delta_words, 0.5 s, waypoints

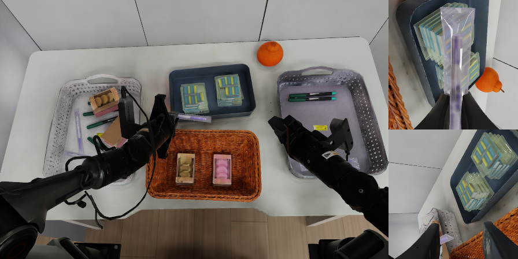R 155 622 273, -43 47 77, 44 86 -27, 32. L -95 702 342, 30 64 71, 5 -75 65, 8. Camera 864, -5 92 40, 100 6 0

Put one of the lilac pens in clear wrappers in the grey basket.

R left 29 down 6 away 32 tipnear 5 cw 8 tipleft 6 open 1 L right 57 up 15 away 22 tipaway 6 ccw 6 tipright 2 close 8
